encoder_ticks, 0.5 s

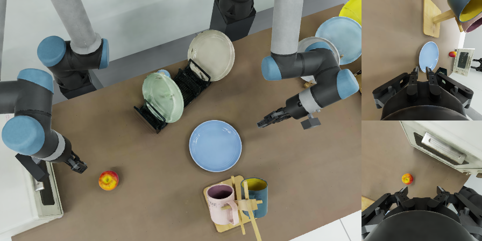R joints -197 -99 102 -93 -90 47, 448 -390 219, 0 1 -100, -90 -44 -1, 85. L joints -193 -66 113 -147 -132 -16, 550 236 123, -2 -69 -72, -1 -72 69, 22. Camera 687 -132 1078, -25 10 -96, 36 93 0
-198,926,3207,988,1029,2582,85,-145,1294,3335,373,542,1867,22

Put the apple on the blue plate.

-123,1102,3253,765,1025,2914,85,-145,1294,3335,373,542,1867,22
